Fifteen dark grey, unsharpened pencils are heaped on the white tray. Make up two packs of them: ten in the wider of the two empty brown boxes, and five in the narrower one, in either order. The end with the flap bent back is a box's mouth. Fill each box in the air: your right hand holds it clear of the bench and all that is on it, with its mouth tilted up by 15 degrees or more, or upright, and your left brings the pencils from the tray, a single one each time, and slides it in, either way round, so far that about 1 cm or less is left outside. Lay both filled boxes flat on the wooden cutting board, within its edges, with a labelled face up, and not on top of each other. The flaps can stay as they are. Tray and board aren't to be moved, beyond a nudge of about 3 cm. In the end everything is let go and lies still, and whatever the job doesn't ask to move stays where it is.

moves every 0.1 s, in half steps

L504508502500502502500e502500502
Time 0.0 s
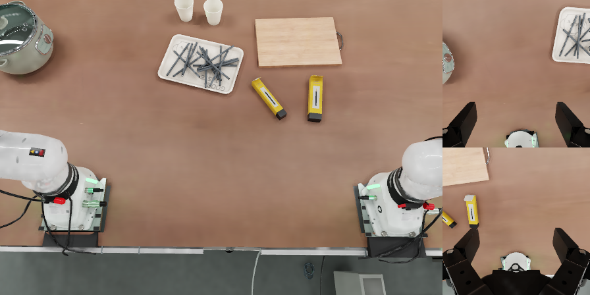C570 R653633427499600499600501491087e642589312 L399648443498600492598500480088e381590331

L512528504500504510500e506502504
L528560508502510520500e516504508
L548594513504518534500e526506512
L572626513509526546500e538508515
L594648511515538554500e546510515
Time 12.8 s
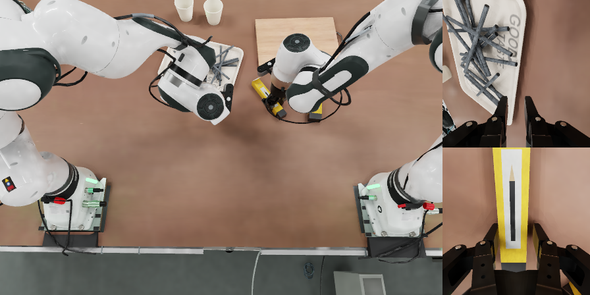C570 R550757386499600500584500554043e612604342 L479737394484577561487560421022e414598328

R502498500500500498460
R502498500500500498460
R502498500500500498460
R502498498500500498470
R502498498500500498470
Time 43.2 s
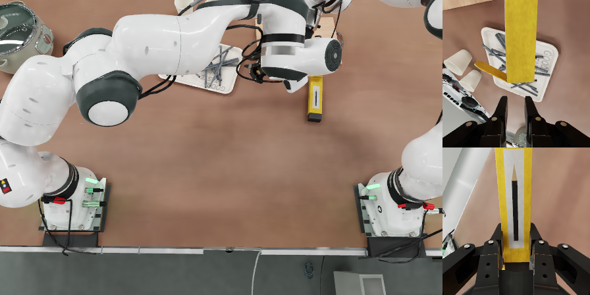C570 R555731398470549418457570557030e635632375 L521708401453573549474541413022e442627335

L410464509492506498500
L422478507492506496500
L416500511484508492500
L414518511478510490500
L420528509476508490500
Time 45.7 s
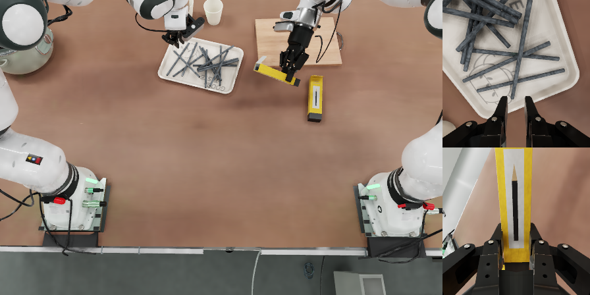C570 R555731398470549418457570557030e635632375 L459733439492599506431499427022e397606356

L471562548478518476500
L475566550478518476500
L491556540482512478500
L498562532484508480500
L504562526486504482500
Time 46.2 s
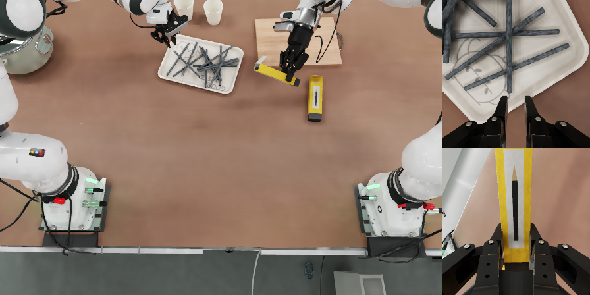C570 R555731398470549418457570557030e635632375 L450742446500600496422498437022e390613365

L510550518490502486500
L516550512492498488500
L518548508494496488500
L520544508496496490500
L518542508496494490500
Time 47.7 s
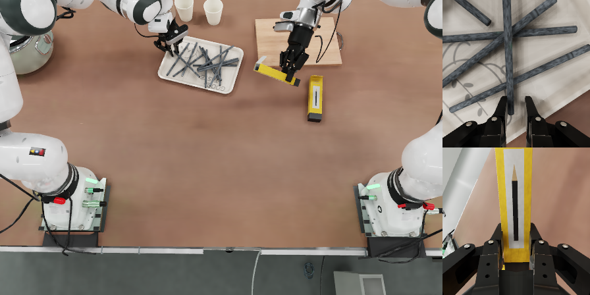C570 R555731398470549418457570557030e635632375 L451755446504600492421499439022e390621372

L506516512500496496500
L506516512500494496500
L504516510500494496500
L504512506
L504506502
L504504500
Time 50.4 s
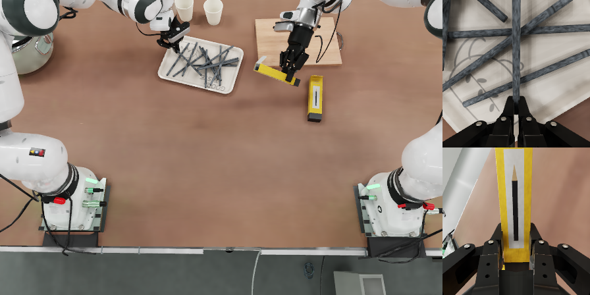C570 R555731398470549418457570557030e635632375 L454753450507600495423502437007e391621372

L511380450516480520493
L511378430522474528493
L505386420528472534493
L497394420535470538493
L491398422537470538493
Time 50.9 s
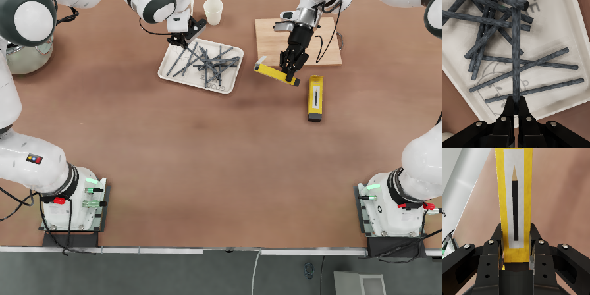C570 R555731398470549418457570557030e635632375 L464737440495600508434503425007e399609359

L489402428538470535493
L489402432542472535493
L489402436544472533493
L493398436544472531493
L497392436544472527493
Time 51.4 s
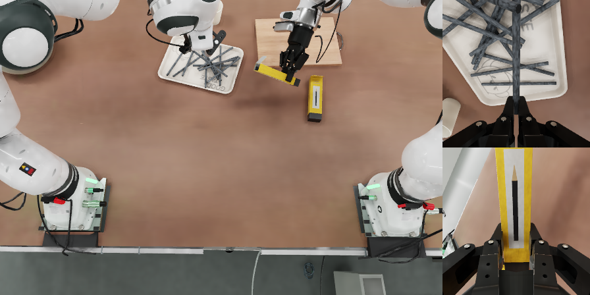C570 R555731398470549418457570557030e635632375 L471724427474593527447510416007e406602345

L503382432544472523493
L507374432544470519493
L515366430544470513493
L521358430544470509493
L529362432542470507493
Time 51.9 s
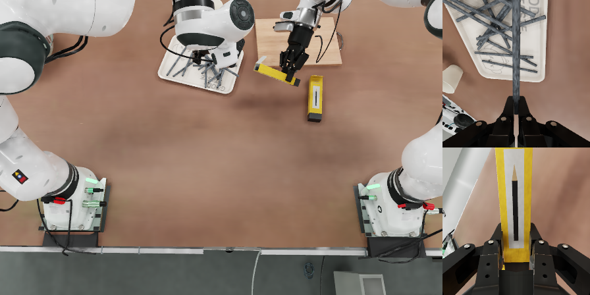C570 R555731398470549418457570557030e635632375 L480706410461583539462524411007e410598333

L533366436542472505493
L535386452538476505493
L534404468534480504493
L522432490526486504493
L514456508520490504493
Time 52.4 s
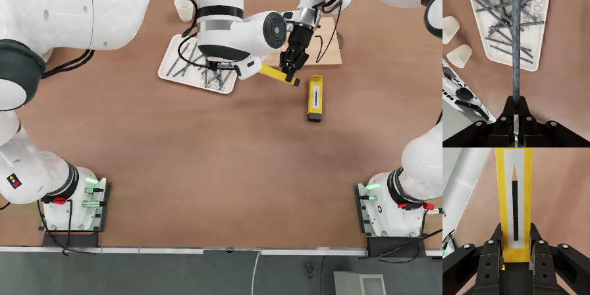C570 R555731398470549418457570557030e635632375 L489691398456577546472537411007e413598328

L506472520516492506493
L498478524514494506493
L492478522514496506493
L488474518514496504493
L486470516514496504493
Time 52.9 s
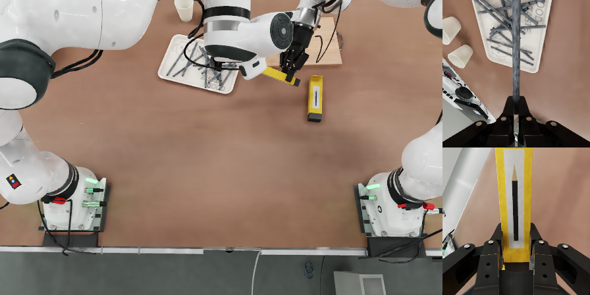C570 R555731398470549418457570557030e635632375 L491692398455577546474537411007e415599329

L484466516514496504493
L484466516514496504493
L488472512510498504493
L490482506506500502493
L492490504
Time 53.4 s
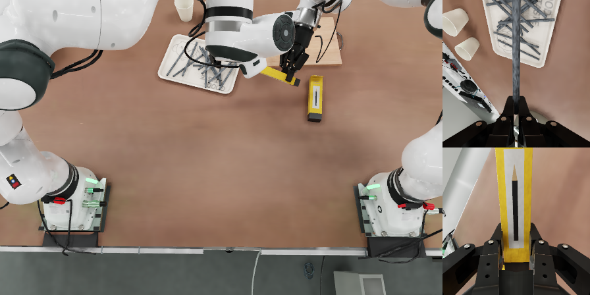C570 R555731398470549418457570557030e635632375 L491689400453573549474542413007e415599329

L492494502
L492496502
L492498502
L494498500
L494500498
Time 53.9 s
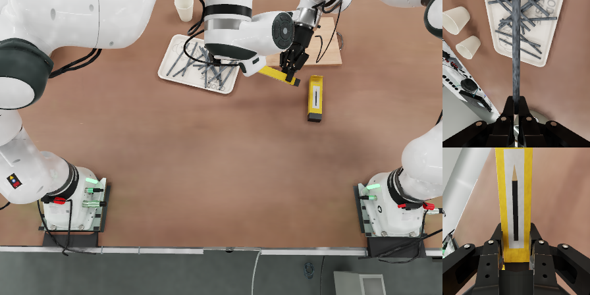C570 R555731398470549418457570557030e635632375 L490688401453573549475542413007e415599329

L496502496
L498502496
hold
hold
hold
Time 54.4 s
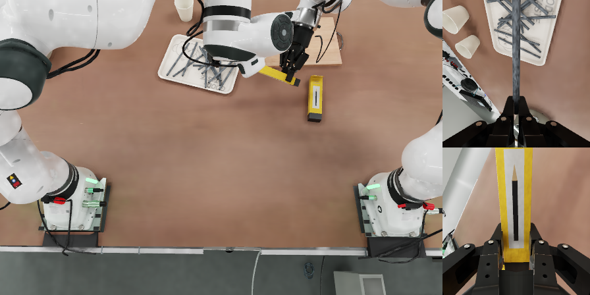C570 R555731398470549418457570557030e635632375 L489688400453573550474542413007e414599328

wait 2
L506506502
L510510502
L516514504
L524520504
L532526506
L540530505
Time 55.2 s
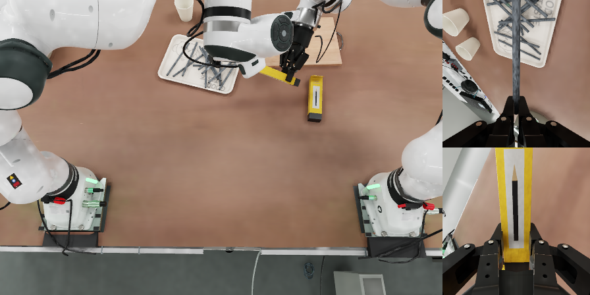C570 R555731398470549418457570557030e635632375 L490689400454573550473542413007e415599329

L548532505
L556534505
L566538507
L572540507
L584548509
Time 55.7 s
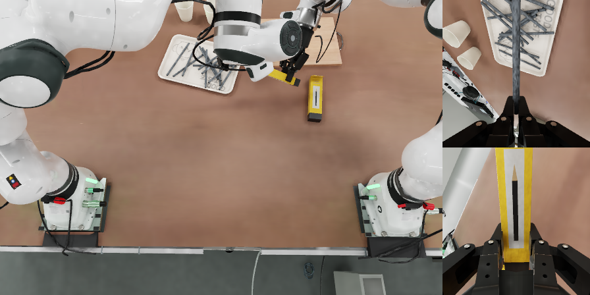C570 R555731398470549418457570557030e635632375 L498694400455574550472541413007e421604332

L594554509502494502493
L598560509502492502493
L602564509502492504493
L580552507504492504493
L576550507504492504493
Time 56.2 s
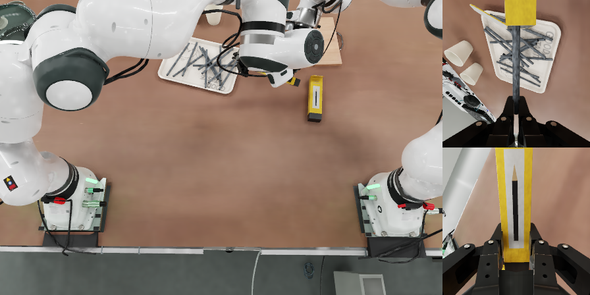C570 R555731398470549418457570557030e635632375 L512702401456575549472541413007e432616336

L574550505504492504493
L568544503504492504493
L562542499504494504493
L548536497504496504515
L534530498504496504515
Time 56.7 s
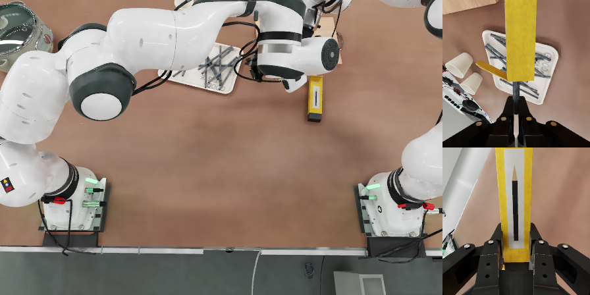C570 R555731398470549418457570557030e635632375 L522709401456575549474541413012e441627336

L520520500504496506515
L510512500504496506500
L498500500504496506500
L490494498504498506500
L470478494504498506500
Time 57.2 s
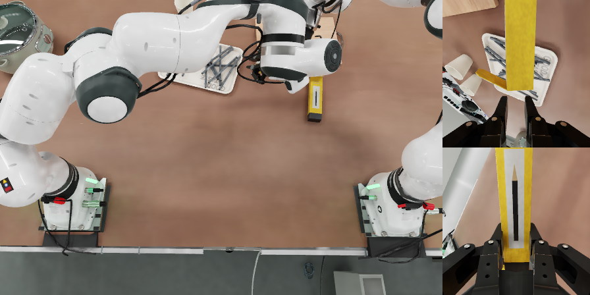C570 R555731398470549418457570557030e635632375 L523710401455575549474541413022e442628336

L452462493504498504500
L426454493502494502500
L406450495502490496500
L422468491500490496500
L416490489498484488500
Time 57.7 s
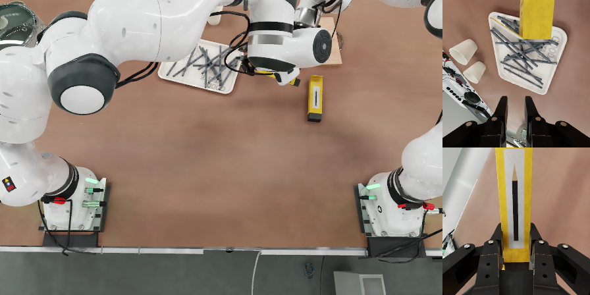C570 R555731398470549418457570557030e635632375 L514700403455574550476544414022e434618336

L412506487496478482500
L408532495496470472500
L406544503496464468500
L406554509496458464500
L408560511495456462500
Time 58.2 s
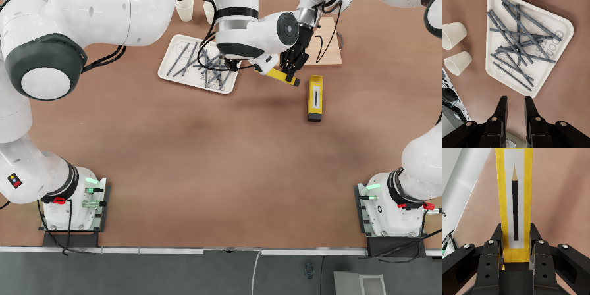C570 R555731398470549418457570557030e635632375 L499705407460581543499547412022e422607337

L436546501496466472500
L438544503496464474500
L438546505494462472500
L454536501494468476500
L446540509492466474500
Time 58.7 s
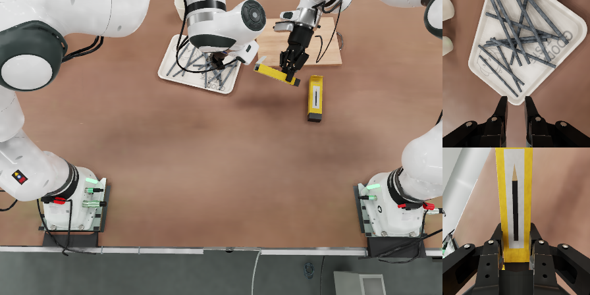C570 R555731398470549418457570557030e635632375 L488713411467587535523544413022e414602338

L440542511492460472500
L454534507494466476500
L446538511492464476500
L444542513490462474500
L454534509492466478500
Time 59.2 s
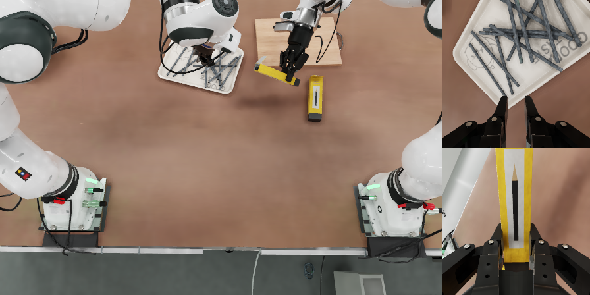C570 R555731398470549418457570557030e635632375 L478721416474593526544536418022e408600340

L446538515490464476500
L444540515488460474500
L454534513490464478500
L446536517490462478500
L444540519488460478500
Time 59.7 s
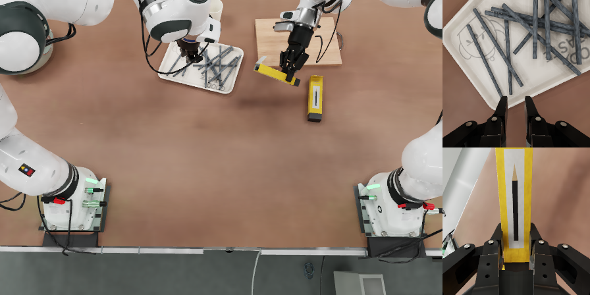C570 R555731398470549418457570557030e635632375 L467728420482597517563524426022e403599342

L454536515488464480500
L448540521488464480500
L448546523486462478500
L456542521486468482500
L456552525486468482500
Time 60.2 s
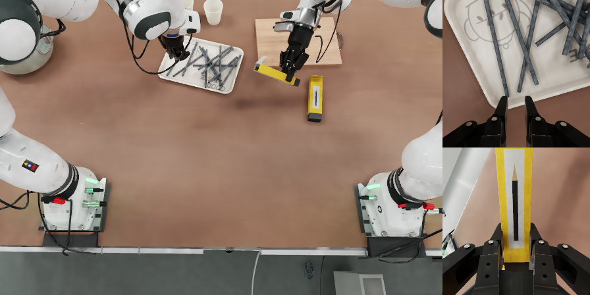C570 R555731398470549418457570557030e635632375 L455735424490599508579512440022e399600346

L460564527486468482500
L468576526486472482500
L474580524488478484500
L488564518490484488500
L500560512492490492500
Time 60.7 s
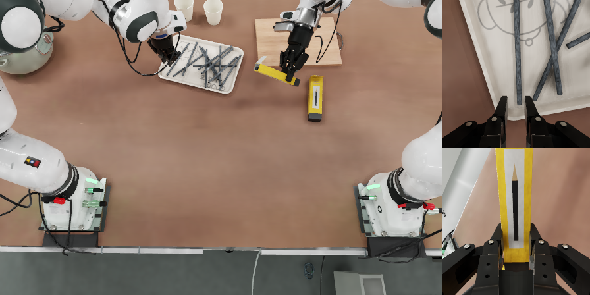C570 R555731398470549418457570557030e635632375 L447745427497600502587503451022e397603352

L508552508494492494500
L512546508496494496500
L512542510496494496500
L510540512496494496500
L510538514496494498500
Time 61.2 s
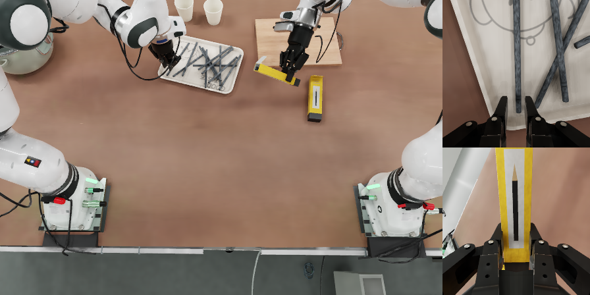C570 R555731398470549418457570557030e635632375 L447751427499600500588501452022e397606355

L510534514498496498500
L512534514
L512534516
L510532516
L510528516
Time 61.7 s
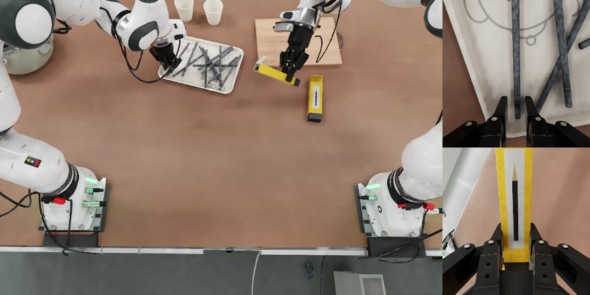C570 R555731398470549418457570557030e635632375 L448755426499600500588501452022e398607357

L510524516
L510520516
L508516516
L508516516
L508516516
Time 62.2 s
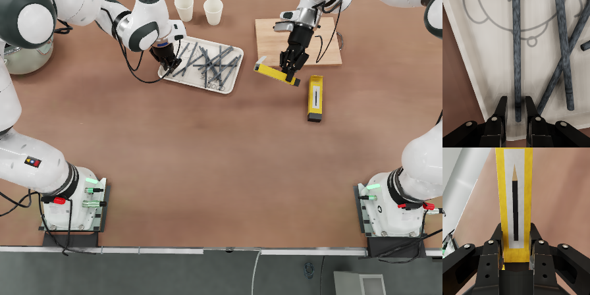C570 R555731398470549418457570557030e635632375 L448755427499600500588501452022e398608358

L510516514
L510512508
L508508504
L500500500500500500500
L500500500
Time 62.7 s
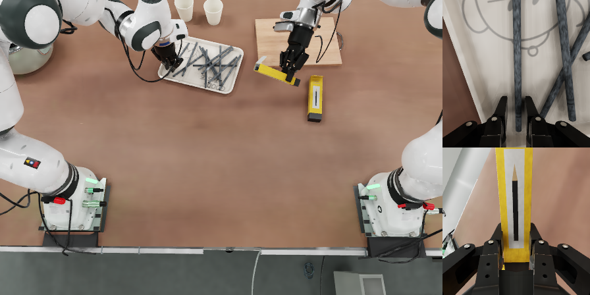C570 R555731398470549418457570557030e635632375 L449757429499600501588501452022e400610359

L500490500
L500490500
L498490498
L498492496
L496492494
L496492494
L496492494498500500478
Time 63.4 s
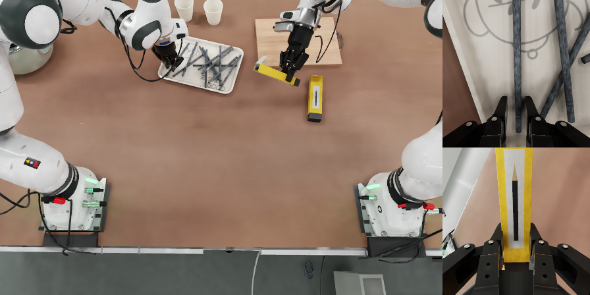C570 R555731398470549418457570557030e635632375 L449756429499600501588501452021e400610359

L496492494498500500478
L496494494498500500480
L496494494498500500494
L496494494498500500494
L496494494500500500494
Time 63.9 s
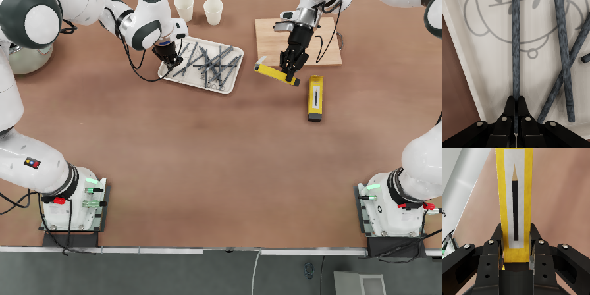C570 R555731398470549418457570557030e635632375 L449756429499600501588501453006e400609359

L498488494
L498482496
L500462494500502502494
L502444492
L512424486506510506494
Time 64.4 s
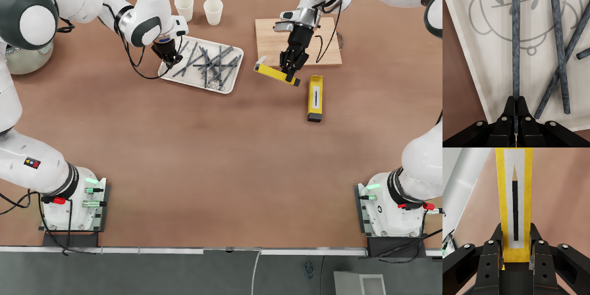C570 R555731398470549418457570557030e635632375 L449751429498600500588502452006e399607356

L522412484510514512494
L532414474518524520494
L538420467524530528494
L540430465528532532494
L540436467530532534494
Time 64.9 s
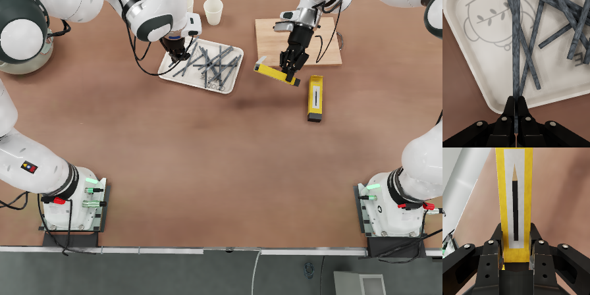C570 R555731398470549418457570557030e635632375 L457736424486599511577517439006e401601346

L538440471528532536494
L536440478528532536494
L538440483529532538494
L542438491527532538494
L546440493524534536494
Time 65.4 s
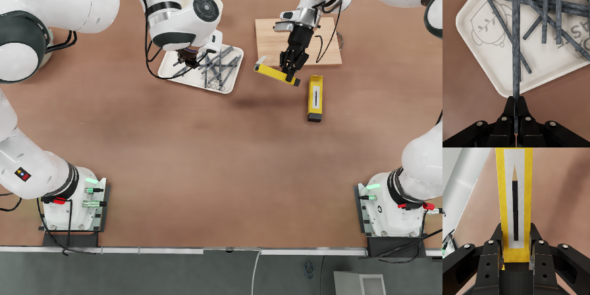C570 R555731398470549418457570557030e635632375 L465725416468591527555541428006e406598337

L550440495522534536494
L556438493518538534494
L560436491512542534494
L568432489504546532494
L572430489498546530494
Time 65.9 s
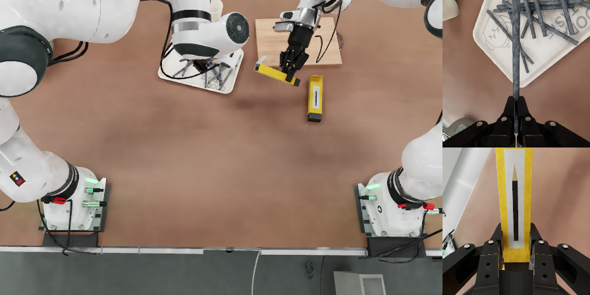C570 R555731398470549418457570557030e635632375 L474713409457582539527553420006e410598332

L578426487494548530494
L580426487492548530494
L584426485492546530494
L586428483490546530494
L584438485492540528494
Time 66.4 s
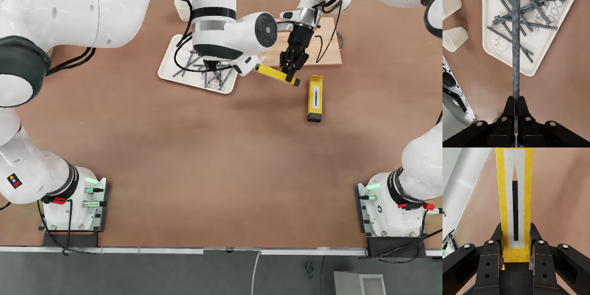C570 R555731398470549418457570557030e635632375 L485696401454577544494547412006e413598329

L582448489492536526494
L568466499496528520494
L558480509498522516494
L542496519502514510494
L532504526506510506494
